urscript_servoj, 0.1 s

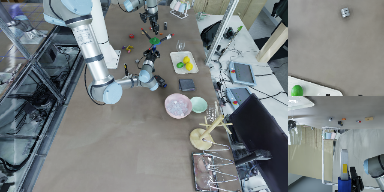R joints 39 -66 71 42 105 -153, 463 -167 269, 20 98 2, -98 20 0, 20. L joints -36 -148 -103 -62 -104 90, 470 30 291, 17 3 -99, -42 91 -4, 46. Camera 439 -1150 1009, -3 58 -82, 100 6 0
servoj([0.6768, -1.1521, 1.2412, 0.7272, 1.8383, -2.6779]) # right
rq_move(197) # right
servoj([-0.6241, -2.5878, -1.8007, -1.0734, -1.8218, 1.5748]) # left
rq_move(122) # left

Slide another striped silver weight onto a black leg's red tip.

rq_move(254) # right
servoj([-0.5920, -2.3811, -1.8353, -1.2565, -1.9744, 1.4283]) # left
